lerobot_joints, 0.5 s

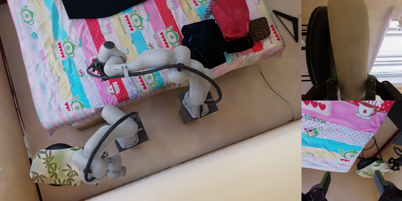R joints 46 19 9 -102 25 134 112, 361 318 256, -14 42 -90, -95 -31 0, 91. L joints 120 64 20 -130 -111 68 95, -144 708 -50, 46 89 2, -4 0 100, 49. Camera -356 254 2200, 21 -10 -97, -39 -92 1
{"right_j1.pos": 45.6, "right_j2.pos": 19.4, "right_j3.pos": 9.3, "right_j4.pos": -101.9, "right_j5.pos": 25.3, "right_j6.pos": 134.2, "right_j7.pos": 112.1, "right_grip.pos": 100, "left_j1.pos": 119.8, "left_j2.pos": 63.6, "left_j3.pos": 20.1, "left_j4.pos": -130.3, "left_j5.pos": -110.6, "left_j6.pos": 67.7, "left_j7.pos": 95.0, "left_grip.pos": 54}

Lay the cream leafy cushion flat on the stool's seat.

{"right_j1.pos": 45.6, "right_j2.pos": 19.4, "right_j3.pos": 9.3, "right_j4.pos": -101.9, "right_j5.pos": 25.3, "right_j6.pos": 134.2, "right_j7.pos": 112.1, "right_grip.pos": 100, "left_j1.pos": 120.3, "left_j2.pos": 67.5, "left_j3.pos": 19.4, "left_j4.pos": -126.9, "left_j5.pos": -111.8, "left_j6.pos": 66.9, "left_j7.pos": 97.1, "left_grip.pos": 11}
